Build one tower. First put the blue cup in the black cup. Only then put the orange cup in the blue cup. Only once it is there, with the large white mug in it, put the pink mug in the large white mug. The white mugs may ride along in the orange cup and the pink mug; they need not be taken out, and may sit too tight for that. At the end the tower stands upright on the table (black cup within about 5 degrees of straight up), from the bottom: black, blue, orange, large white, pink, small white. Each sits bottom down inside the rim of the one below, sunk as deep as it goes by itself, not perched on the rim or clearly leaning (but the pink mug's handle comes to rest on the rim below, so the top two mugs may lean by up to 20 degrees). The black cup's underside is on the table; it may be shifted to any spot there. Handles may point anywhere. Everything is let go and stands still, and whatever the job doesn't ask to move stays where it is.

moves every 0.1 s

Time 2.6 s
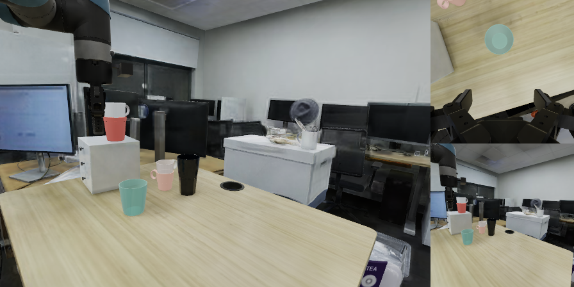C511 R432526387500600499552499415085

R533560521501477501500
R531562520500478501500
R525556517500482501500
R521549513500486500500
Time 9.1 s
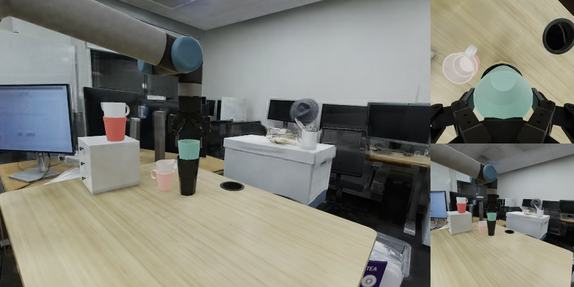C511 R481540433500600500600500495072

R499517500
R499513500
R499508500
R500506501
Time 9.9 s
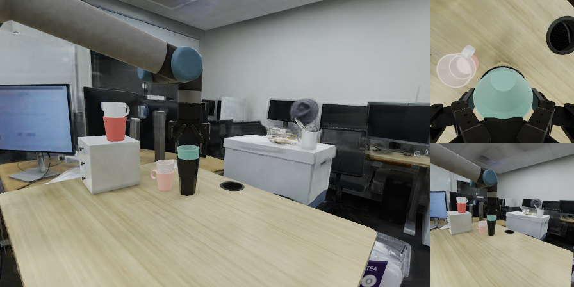C511 R481546433500600500600500495072

hold
hold
R500501500500500500514
R500500500500500500513
R500500500500500500513
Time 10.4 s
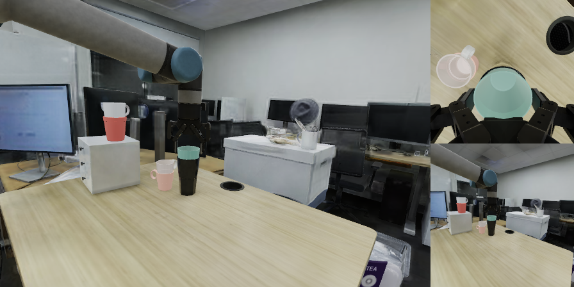C511 R481546433500600500600500495080

R500500500500500501509
R500491500
R500481500
R499462500
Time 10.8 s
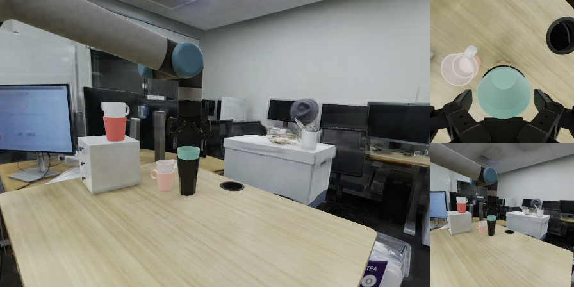C511 R481544433499600500600501495085

R497449501
R486436503500498499500
R477431505500497499500
R461434508500496499500
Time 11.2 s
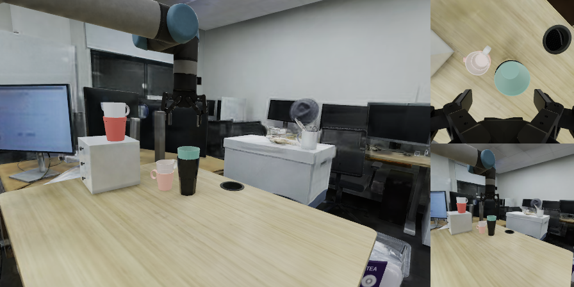C511 R475521434499600500600501497085

R453440510500496499500
R441452512500495499500
R437459513501495499500
R431471514501495500500
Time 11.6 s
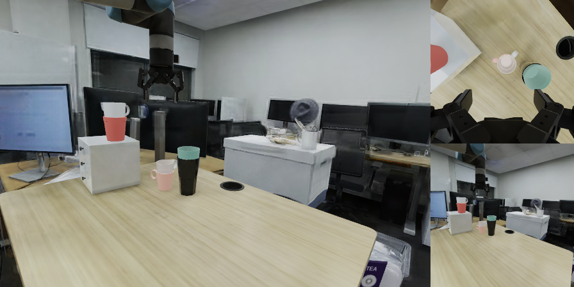C511 R454505439500600500600500503085

R429478514501495500500
R427488514500495500500
R426493514500495500500
R435499512500497500500
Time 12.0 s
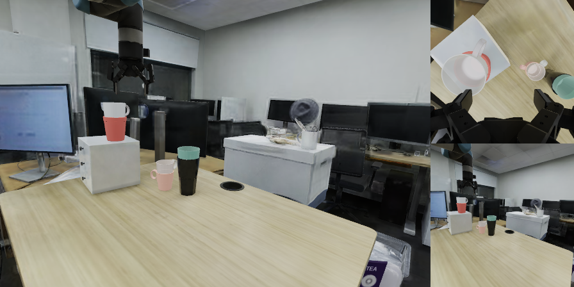C511 R427502444499600500600501509085

R445501510500498499500
R463502506
R474501504
R488500502
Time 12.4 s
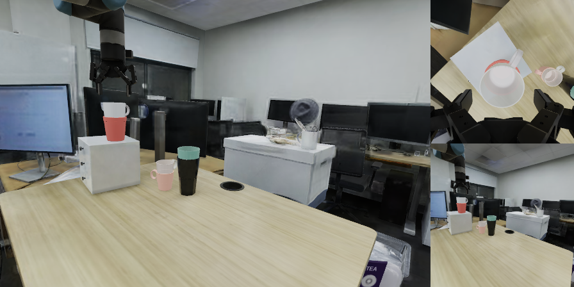C511 R415503447500600499599500511085

R495499501
R500498499
R500498499
R500498499
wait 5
R501506500
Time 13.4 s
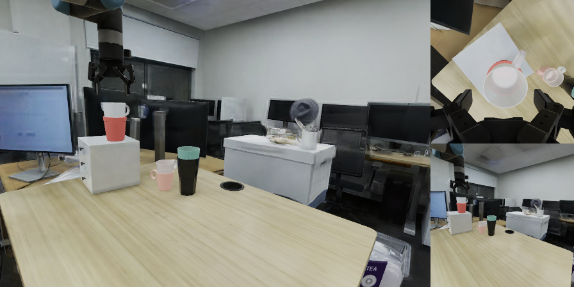C511 R413503447500600500599500511085

R503512500500499500500
R503521500
R503525500
R501529500
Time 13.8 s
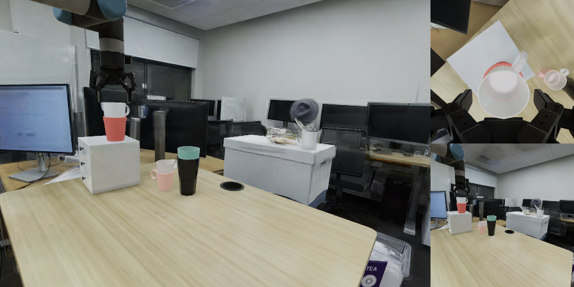C511 R414510447500600500599500512085

R501529500
R500525500
R500520500
R500515500
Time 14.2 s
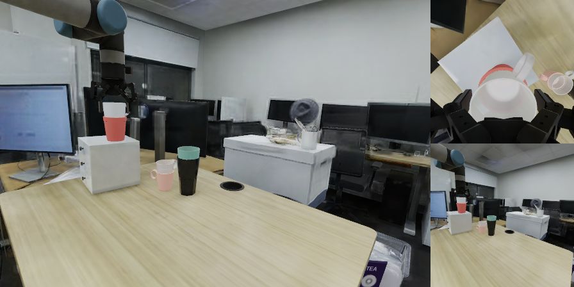C511 R414518447500600500599500512085

R500512500
R500509500
R500507500
R500505500
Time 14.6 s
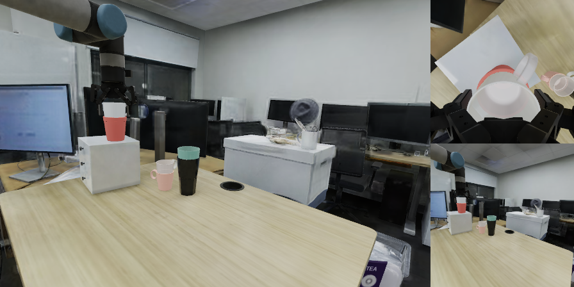C511 R414520447500600500599500512085

R500504500
R500503500
R500503500
R500502500
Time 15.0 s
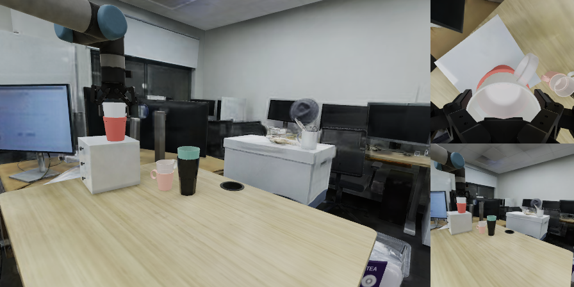C511 R414521447500600500599500512085

hold
hold
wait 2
R500502500501500500460
R500502500501500500460
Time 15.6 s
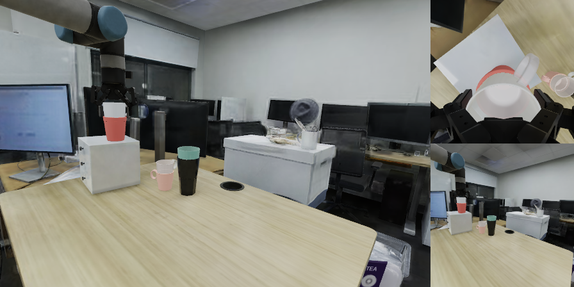C511 R414521447500600500599500512080

R500502500500500500460
R500500500500500500460
R500500500500500500460
R500500500500500500460
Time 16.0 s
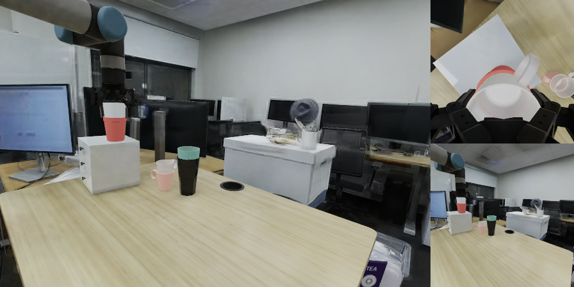C511 R414522447500600500599500512075

R500489500
R501479500
R513467497500499500490
R524462494501497500490
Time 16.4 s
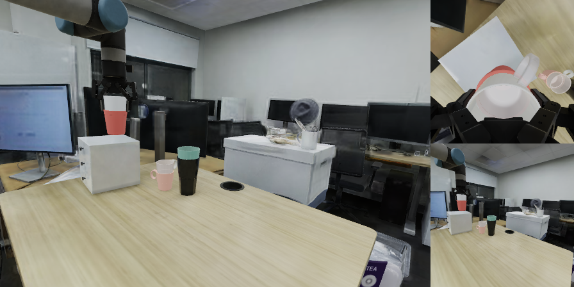C511 R417514446500600500599500512075

R546469489501492500490
R559480486501489500490
R570494484500486500490
R570500484500484500490
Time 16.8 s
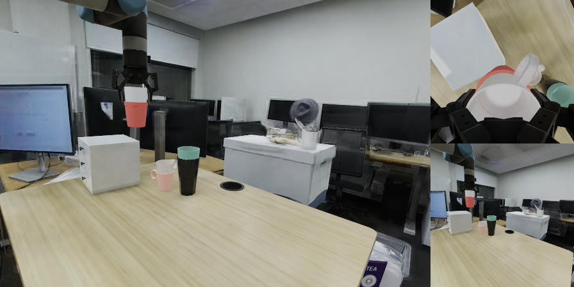C511 R438508441499600500596501526075

R570507484500483500490
R570510484501483500490
R569513484501484500490
R569514484501484500490
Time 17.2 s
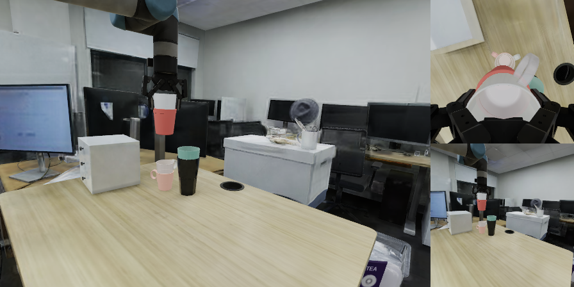C511 R463513435499600500589501546075

R560513487500487499490
R551511489500490499490
R535507493500495499490
R525504495501497500490
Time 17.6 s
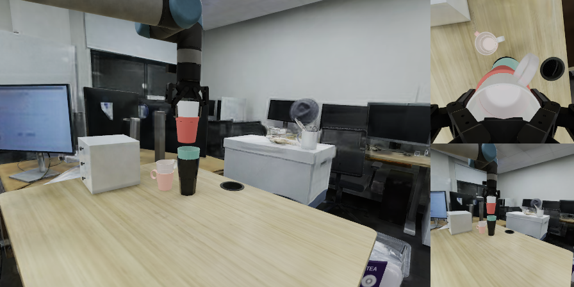C511 R480517431499600500583501556075

R512500498
R506499499
R501498500
R501498501
R501498501
R501498501
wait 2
R499502502
R498505504
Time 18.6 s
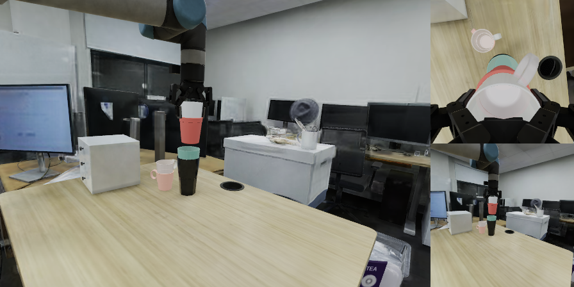C511 R482517431499600501582500557075

R497510505
R497512505499500499490
R497523505
R497531504
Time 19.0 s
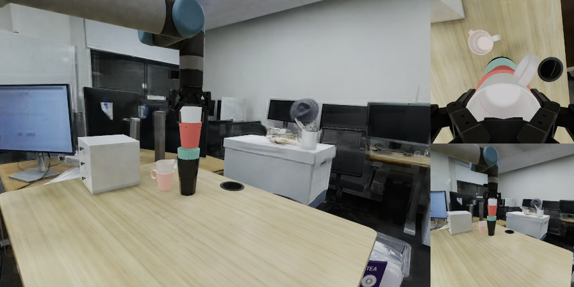C511 R482523433501600500582499557075

R498538502
R498537501
R499532501
R499527501
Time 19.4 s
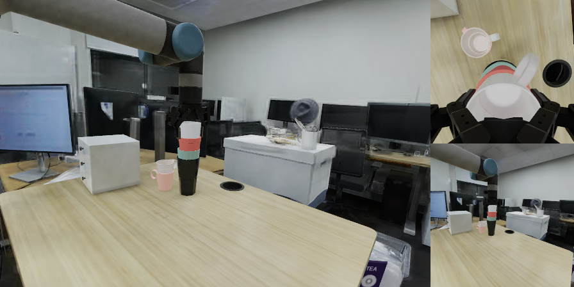C511 R482535433501600500582499557075

R499519501
R498515500
R498510500
R498508500
